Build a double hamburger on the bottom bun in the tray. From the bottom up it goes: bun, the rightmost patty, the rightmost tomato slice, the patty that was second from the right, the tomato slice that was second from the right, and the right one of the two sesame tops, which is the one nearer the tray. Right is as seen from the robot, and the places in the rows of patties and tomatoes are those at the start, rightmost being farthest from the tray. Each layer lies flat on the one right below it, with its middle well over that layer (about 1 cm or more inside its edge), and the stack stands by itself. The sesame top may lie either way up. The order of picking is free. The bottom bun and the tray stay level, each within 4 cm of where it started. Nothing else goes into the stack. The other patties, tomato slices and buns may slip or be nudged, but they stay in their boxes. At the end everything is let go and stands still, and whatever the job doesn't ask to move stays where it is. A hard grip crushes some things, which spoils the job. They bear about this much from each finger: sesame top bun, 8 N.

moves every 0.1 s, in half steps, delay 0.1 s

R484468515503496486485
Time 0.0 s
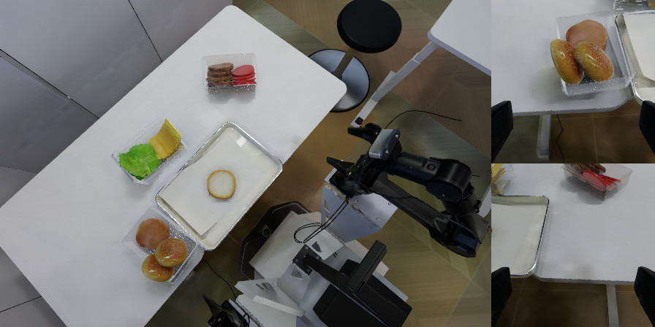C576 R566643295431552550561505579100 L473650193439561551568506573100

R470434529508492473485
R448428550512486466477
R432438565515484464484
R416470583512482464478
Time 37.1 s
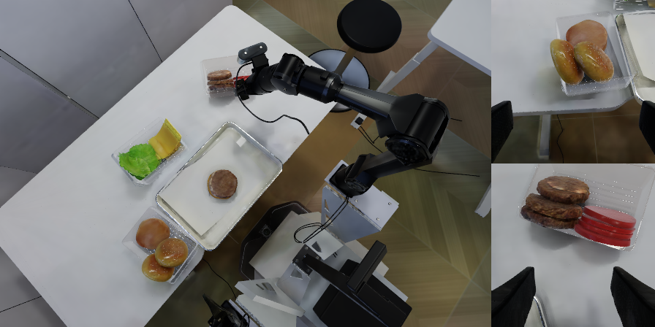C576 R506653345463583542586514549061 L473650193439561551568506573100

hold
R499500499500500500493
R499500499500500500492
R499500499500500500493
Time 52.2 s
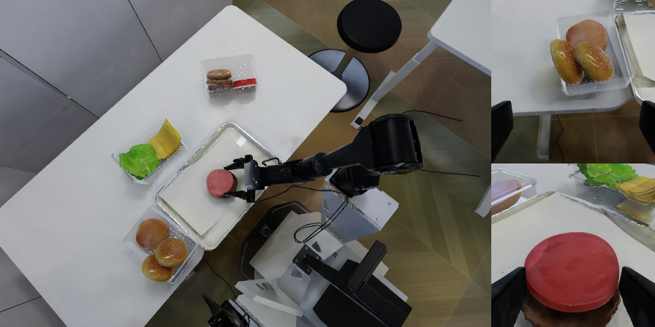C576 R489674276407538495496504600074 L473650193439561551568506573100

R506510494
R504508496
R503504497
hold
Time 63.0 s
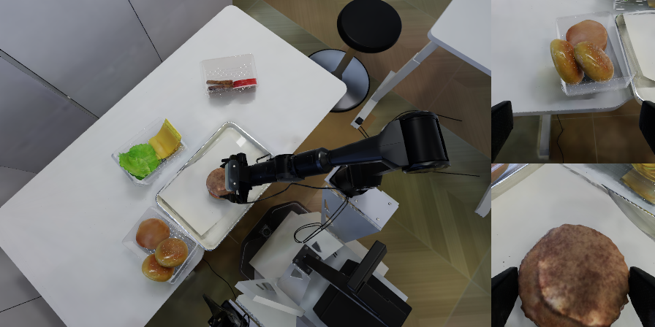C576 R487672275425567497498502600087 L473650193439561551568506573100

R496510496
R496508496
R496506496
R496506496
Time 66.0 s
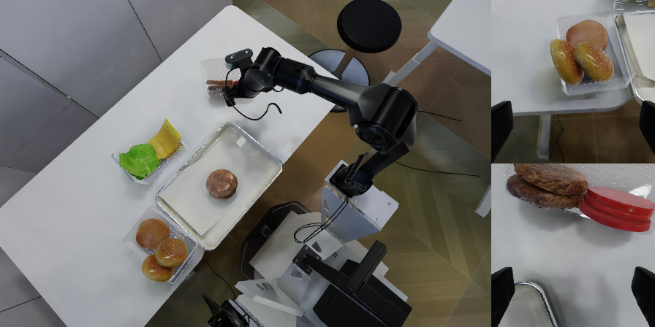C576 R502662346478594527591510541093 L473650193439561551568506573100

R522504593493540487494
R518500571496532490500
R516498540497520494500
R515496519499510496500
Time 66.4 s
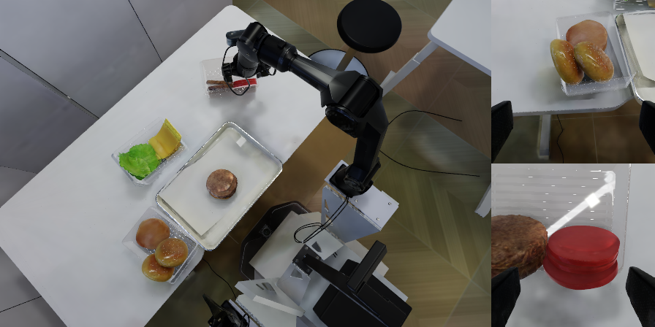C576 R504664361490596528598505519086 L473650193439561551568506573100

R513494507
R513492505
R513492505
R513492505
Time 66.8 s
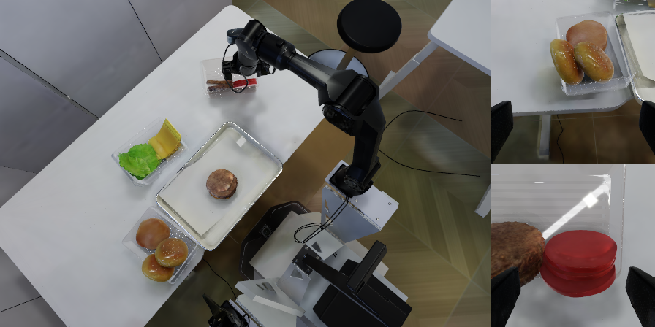C576 R504664362490596528598505517086 L473650193439561551568506573100

R510494505
R506496503
hold
hold
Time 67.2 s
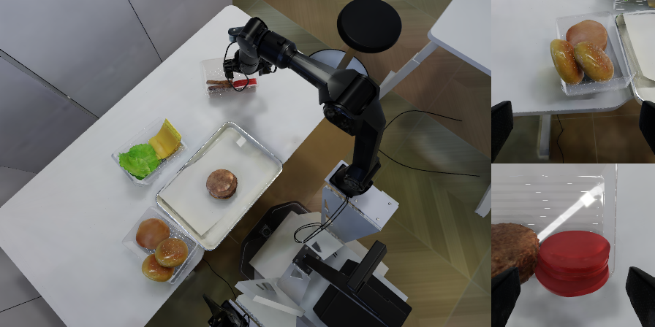C576 R505664363492596527599504516086 L473650193439561551568506573100

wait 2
R498518504497498497505
R498536507493496493505
R498548510492498491495
R498552510492498491492
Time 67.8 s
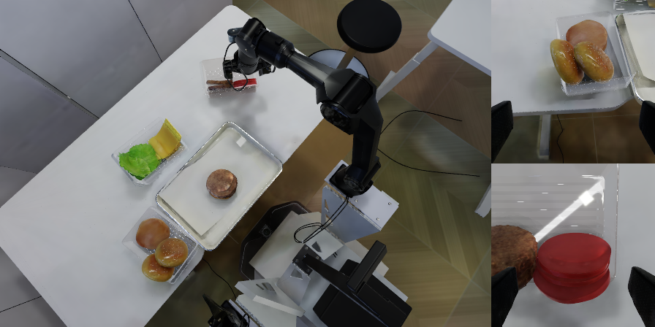C576 R505666364494596526599502516088 L473650193439561551568506573100

R497544508494498494500
R497534506496498496500
R496524504
R497516503
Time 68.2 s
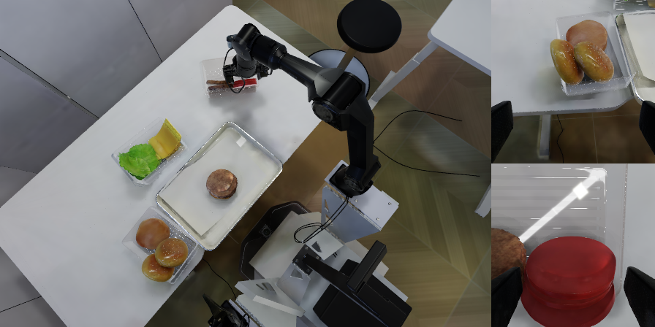C576 R505673365498597523599499516083 L473650193439561551568506573100

R497512500
R497508500
R496506498
R496506498
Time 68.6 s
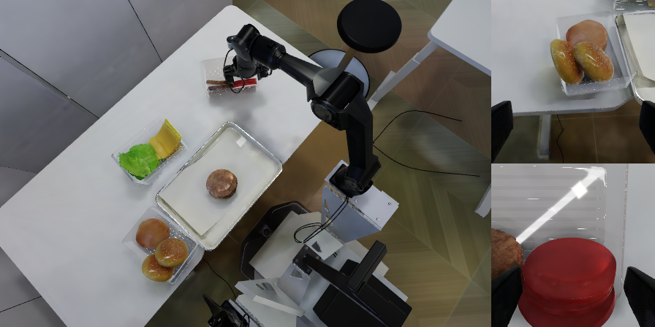C576 R505674366498597523599498516083 L473650193439561551568506573100

R496506498
R496506498
R497506500
R497504500
R496504498
R497504497
R499504499
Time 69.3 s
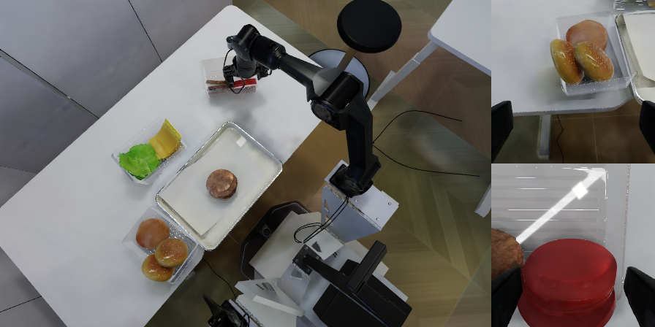C576 R505675366498597523599498517083 L473650193439561551568506573100

hold
hold
hold
R497502497499500501495
R496504496499500501495
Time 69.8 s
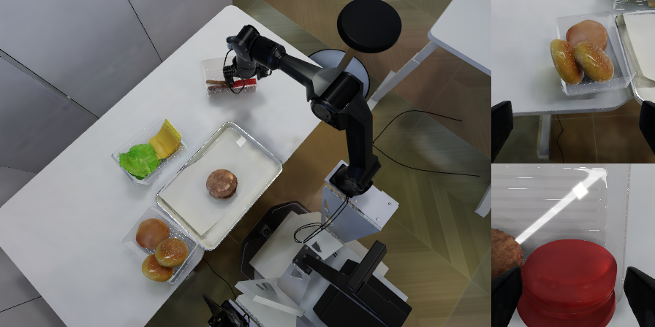C576 R505675366498597523599498517081 L473650193439561551568506573100

R497502494
R499500496
R500500497500500500495
R500498497500500500495
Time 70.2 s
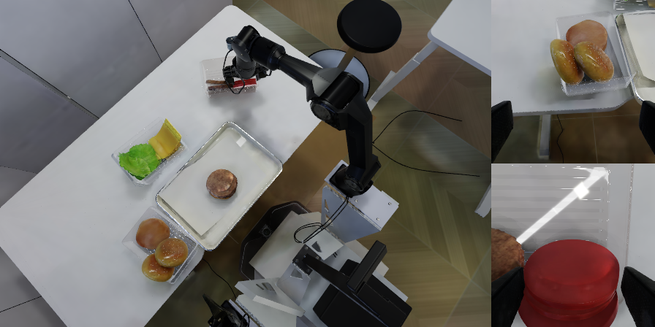C576 R505675366497597523598499517077 L473650193439561551568506573100

R502498496499500499492
R503500497499502499495
R501500499499502499495
R501500499499502499506
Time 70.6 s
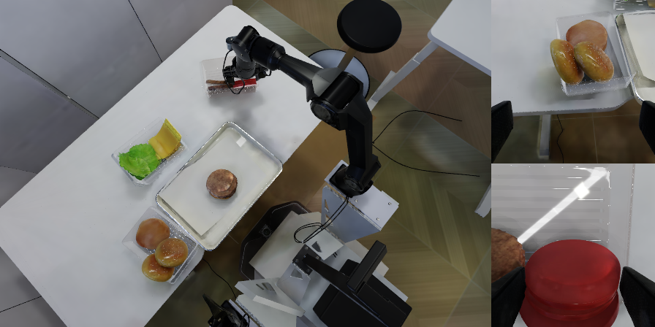C576 R505675366497597523598499517076 L473650193439561551568506573100

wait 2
R500484500501500501500
R500470500503500503500
R499440501508498509500
R497408503514496515500
R496384504519496520500
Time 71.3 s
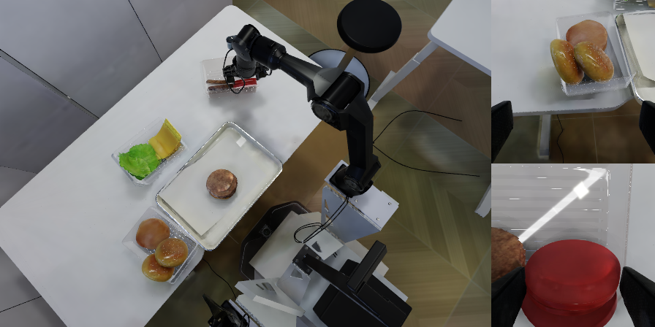C576 R505673365496597523599499517076 L473650193439561551568506573100

R496378504521494522500
R496414504515496516500
R496450504510496510500
R496476504506498506500
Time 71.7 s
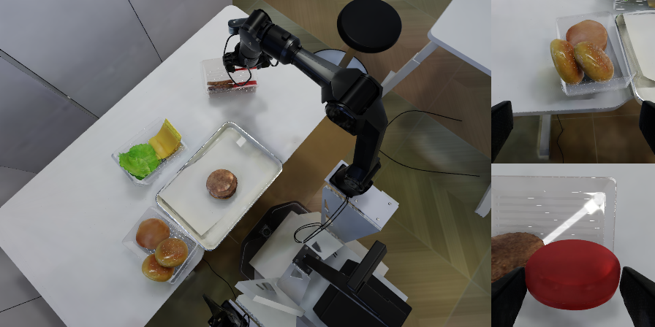C576 R505658365488594531598506519076 L473650193439561551568506573100

R496482504
R496482504
R496482504
R496484504
R496486504
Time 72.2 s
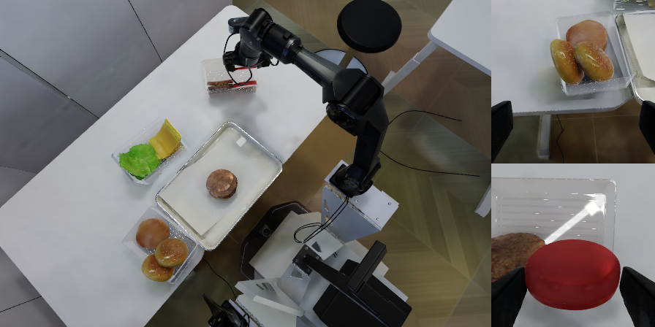C576 R504657365487594531598507519076 L473650193439561551568506573100

R496490504
R497494503
hold
hold
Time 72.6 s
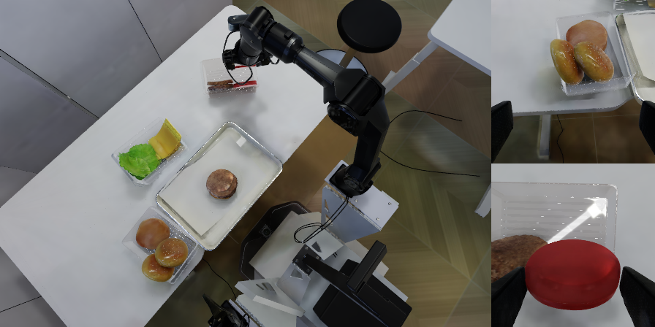C576 R504656366486594532598508520076 L473650193439561551568506573100

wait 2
R501496446506480506500
R501490391514460512500
R497490351525442523500
R487492336533432535500
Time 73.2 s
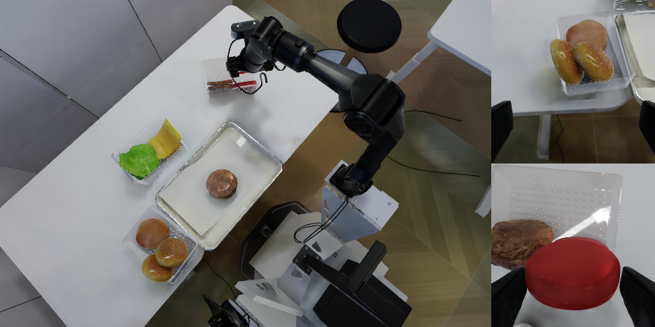C576 R506654356478591535594511532076 L473650193439561551568506573100

R479496333540426542500
R473498332544424549500
R463502331547424552500
R458506333545424554500
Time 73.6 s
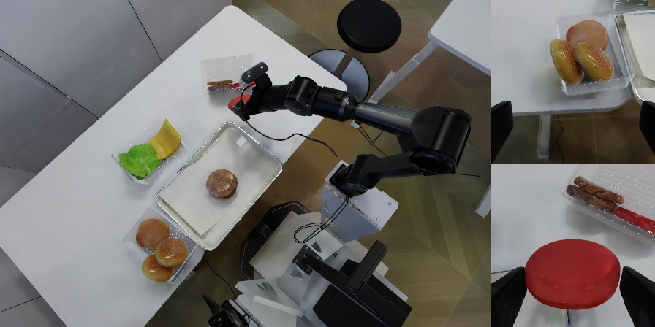C576 R503652328442573536568519571076 L473650193439561551568506573100

R452510330541428552500
R449510330541428549500
R452514333537432545500
R456522338533438540500
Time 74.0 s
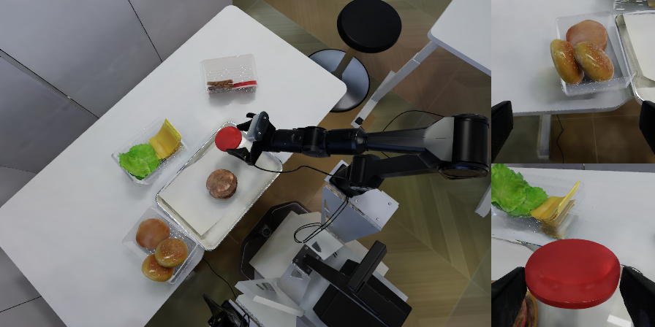C576 R495654300412544518527514595076 L473650193439561551568506573100

R468548362523452525500
R478566383521462513500
R491568432513478505500
R499564467506490500500
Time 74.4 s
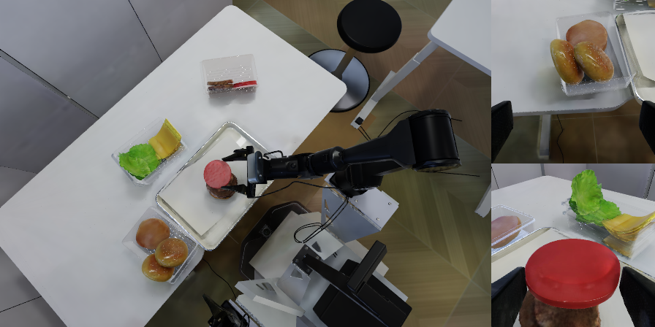C576 R488660277404529497497502600075 L473650193439561551568506573100

R505550490
R506542497
R507534496
R507530496
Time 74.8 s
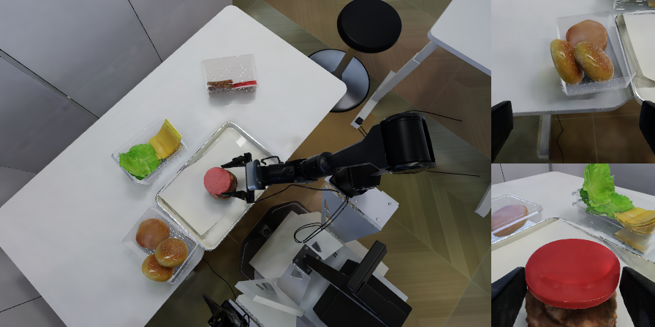C576 R488666275404528495494500600075 L473650193439561551568506573100

R509524497
R509520497
R509518497
R507518496
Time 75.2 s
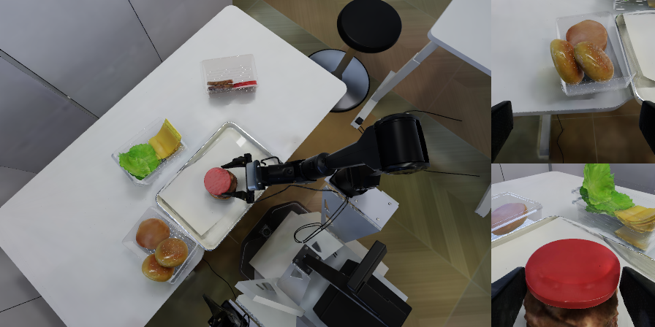C576 R488667275404528495495500600075 L473650193439561551568506573100

R507518496
R509518497
R506514497
R504508499
R501504499
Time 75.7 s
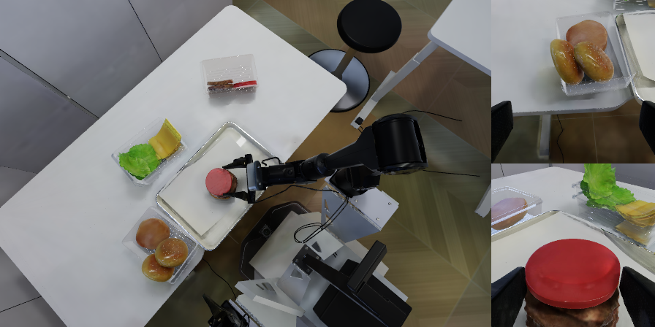C576 R489669275405529495494500600075 L473650193439561551568506573100

hold
hold
hold
R501500499500500500525 L493494515473518501500
R501500499500500500525 L485490531448534500500
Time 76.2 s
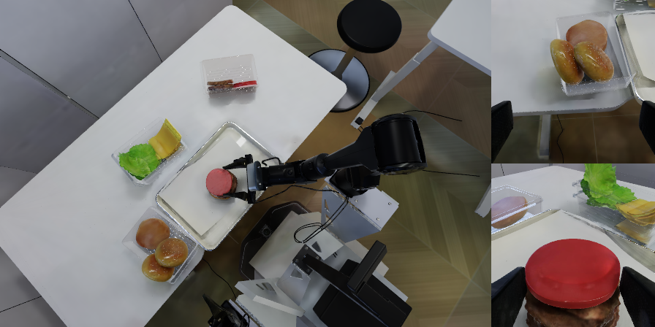C576 R489669275405530495494500600080 L473650193440562551568507573100

R507484499500500500514 L476492547431552500500
R513470502 L472496557429560498500
R519444517500504506500 L463510565434564494500
R523428533500510511500 L457520571438566493500
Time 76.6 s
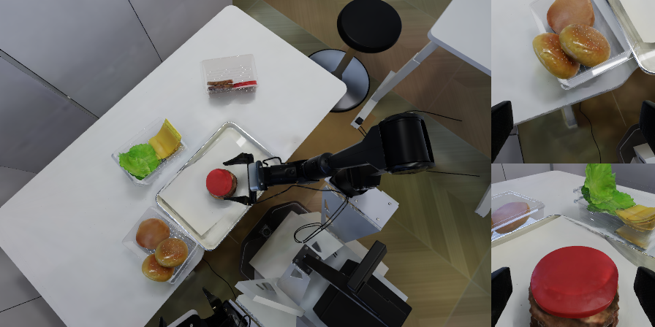C576 R490665275404528494494500600099 L469650199454581537585527545100

R526434577500522511500 L450530572442572489500
R528446617501534507500 L447538575448572483500
R532458641501542501500 L444544575454574478500
R531462647501544499500 L443548573458574476500
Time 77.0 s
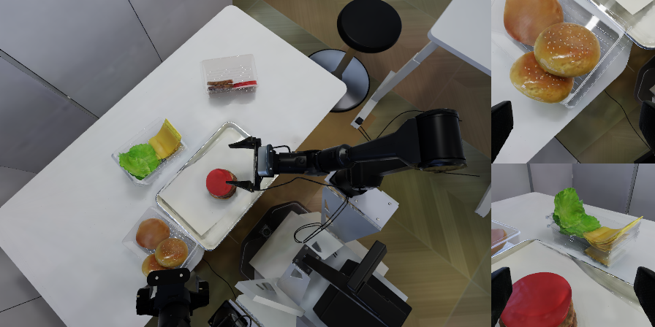C576 R493654288402520508508500600099 L461656210474594520596527498100

R531464647500544497500 L450546564467566476500
R529458646500544500500 L459544553472558477500
R522456628501538501500 L472536537481544480500
R518460609503532503500 L481530526485534481500
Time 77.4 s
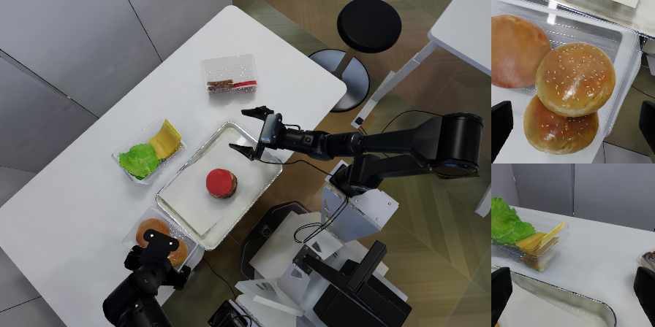C576 R499649312408521533533499594099 L451664220491599507591511460100

R515468585501524501500 L494518511492520486500
R511472570501520501500 L501508504495510491500
R505482543500512500500 L506500500497504494500
R502488523 L507498499
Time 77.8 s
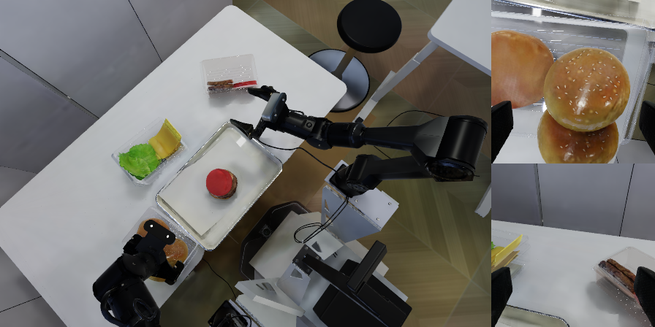C576 R501644326413519545546499589099 L448667223497600503586504449100

R500494511 L507500499
R500496508 L507500499
R500494508 L506500500
R500494508 L504500499
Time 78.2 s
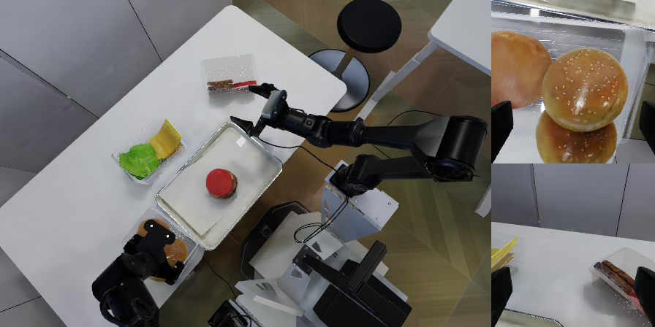C576 R501644327413519546547498588099 L449667223498600503586503449100

R500496506
R500496503
hold
hold
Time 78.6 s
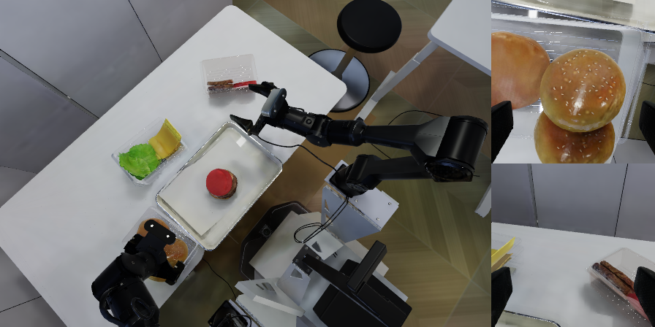C576 R501644328414520547547498588099 L449667223499600502586502449100

hold
hold
L500516497494500494494
L503532494489502488494
L503542494488502487500
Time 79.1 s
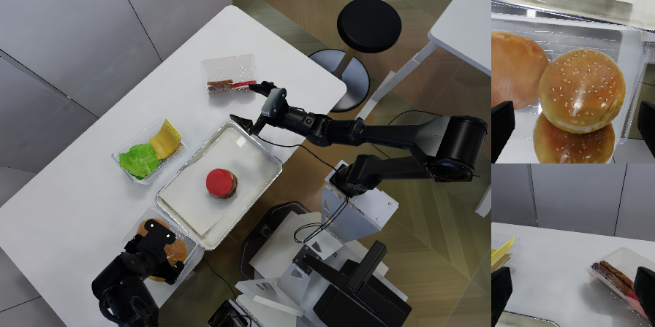C576 R501644328414520547547498588099 L449668222501600501586500449096

L503542494489502488500
L502536496493500493500
L503532497
L501526499
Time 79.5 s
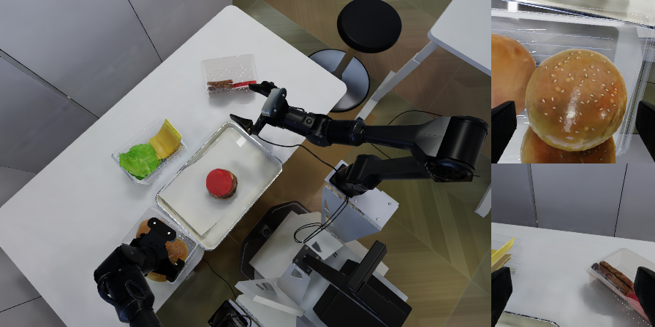C576 R501644328414520547547498588099 L450674221508600494585491448094

L501520499
L500514500
L501510501
L501508501
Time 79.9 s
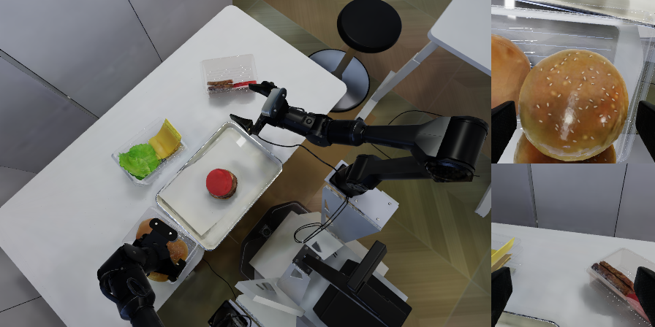C576 R501644328414520547547498588099 L450676221508599494585490449094

L501508501
L500508500
L500506500
hold
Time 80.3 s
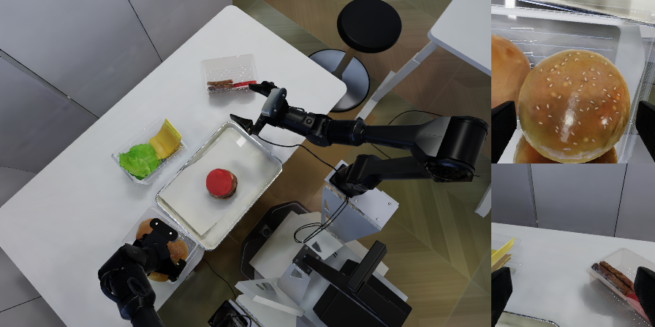C576 R501644328414520547547498588099 L450677221508600494585490449094

hold
L500500500500502500491
L500500500500500500491
hold
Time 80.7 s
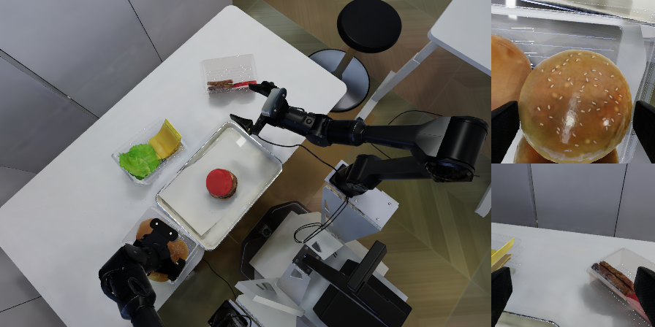C576 R501644328414520547547498588099 L450677221507600494585491449088

hold
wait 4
L500500500500500500504
hold
L500500500500500500496
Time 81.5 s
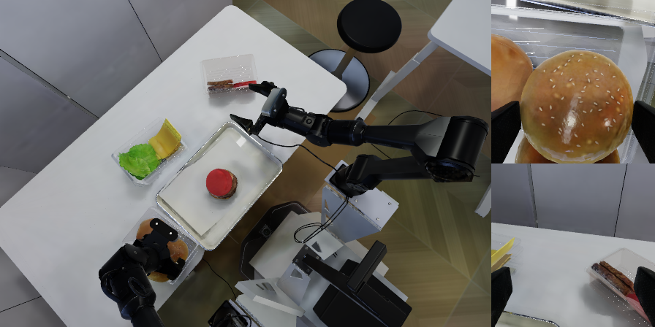C576 R501644328414520547547498588099 L450677221507600495585491449088

L500500500500500500494
hold
hold
hold
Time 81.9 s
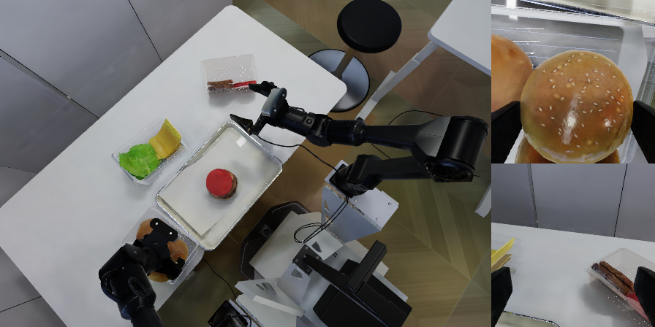C576 R501644328414520547547498588099 L450677221507600495585491449086

hold
L500486500
L500472500
L499450501508500509500
L499430501517500517500
L499418501521500522500
L497418500522500523500
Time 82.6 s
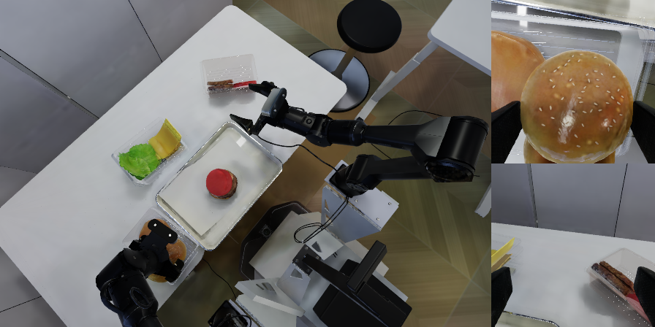C576 R501644328414520547547498588099 L450671222502600500585498448086

L499444499514500517500
L497466497507500510500
L497482497
L497488497
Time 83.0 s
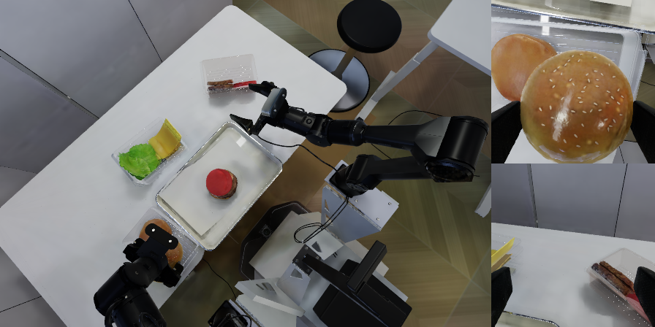C576 R501644328414520547547498588099 L450664222494600508585509448085

L497488497
L497488497
L497488497
L499492499
L499496499
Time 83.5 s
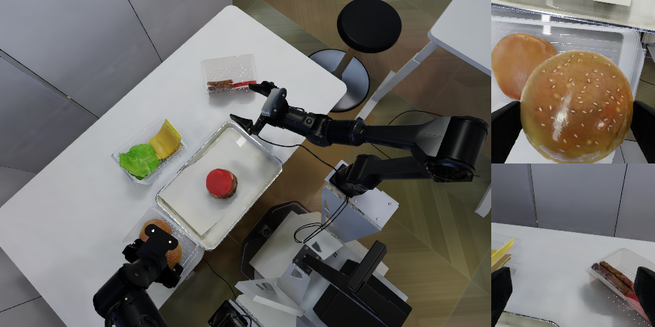C576 R501644328414520547547498588099 L450663222493599508585510448085

hold
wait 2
L526480542519498491500
L553460582537496481500
L578458617552496470500
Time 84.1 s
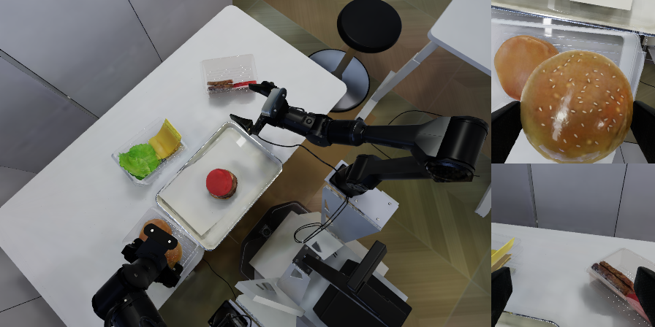C576 R501644328414520547547498588099 L451661225494599512585511449085

L593466633556498463500
L598478641560498462500
L595484647562498463500
L590498641559496466500
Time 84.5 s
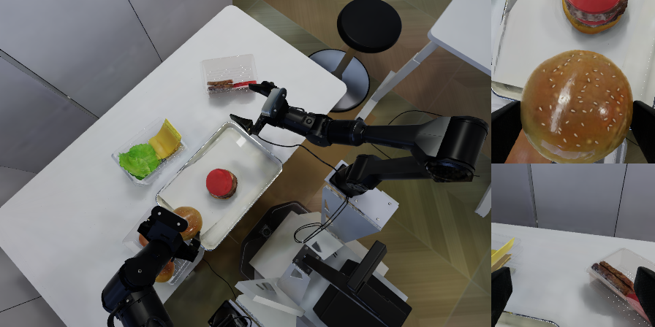C576 R501644328414520547547498588099 L466655245512590541588509454085

L586510634553496469500
L570530615539496477500
L558548599526496484500
L534556562513496490500
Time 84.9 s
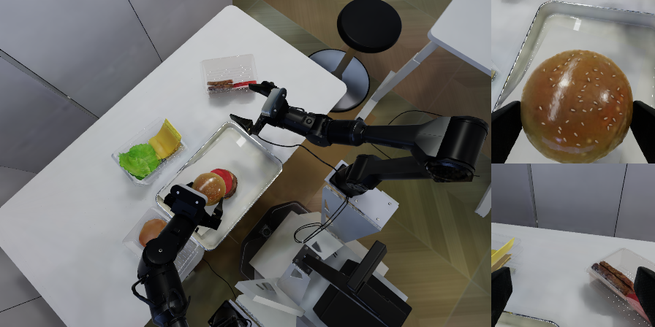C576 R501644328414520547547498588099 L480656266526572564590507456085

L513558529504496496500
L503548509
L498542504
L499534501
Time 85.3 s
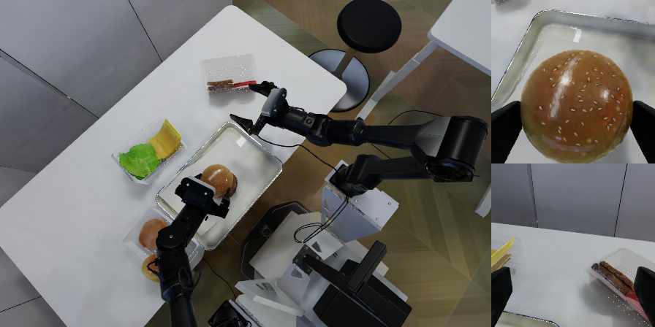C576 R501644328414520547547498588099 L483663272527569567590507457085

L500528500
L501522499
L501518499
L503518497
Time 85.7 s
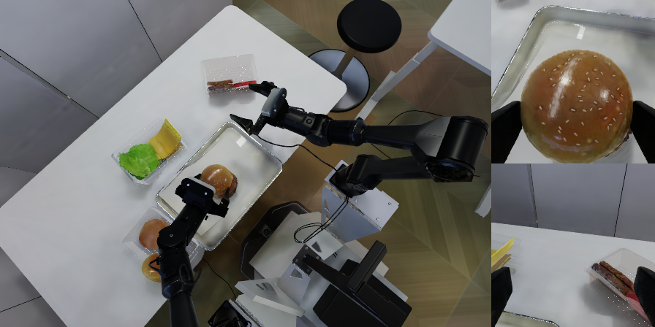C576 R501644328414520547547498588099 L482665272526569568590508458085

L503516497
L503516497
L501512499
L500508500
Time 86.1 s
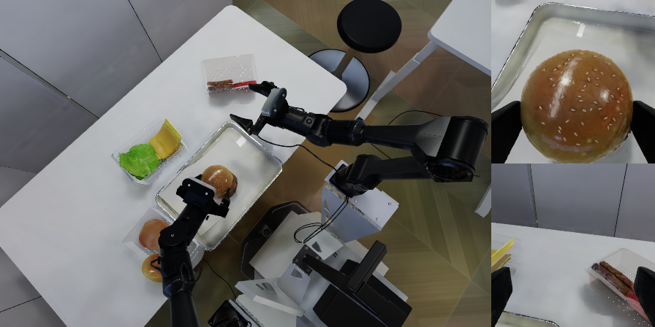C576 R501644328414520547547498588099 L483666272526569568591507458085

L500504500
hold
hold
hold
